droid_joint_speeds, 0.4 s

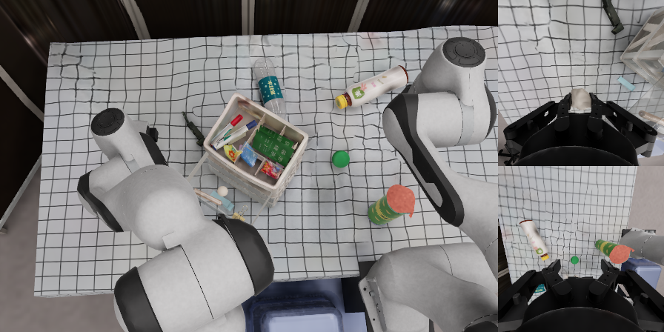R joints 1 -39 0 -154 -1 112 45, 321 -245 297, -5 -1 -100, -100 -3 5, 85. L joints 39 -20 -17 -166 -10 138 -9, 279 369 129, -12 -7 -99, -8 -99 8, 36. Camera -61 141 1352, 29 -2 -96, -6 -100 0

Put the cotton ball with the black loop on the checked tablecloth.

[0.00, 0.00, 0.00, 0.00, 0.00, 0.00, 0.00, 0.00, 0.14, 0.58, -0.02, 0.00, 0.39, 0.57, -0.25, 0.90]
